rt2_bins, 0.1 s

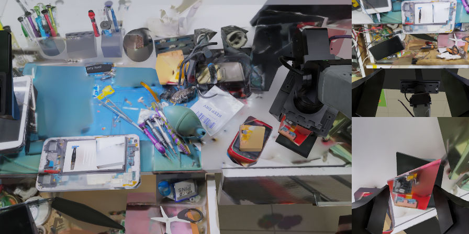R 416 -244 41, 39 -23 -89, -52 -85 -1, 67. L 268 273 323, 47 1 -88, 0 -100 -1, 87. Camera -5 -1 721, 54 3 -84, 0 -100 -3

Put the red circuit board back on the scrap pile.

0 128 128 128 128 128 128 112 128 128 128 128 128 128 0
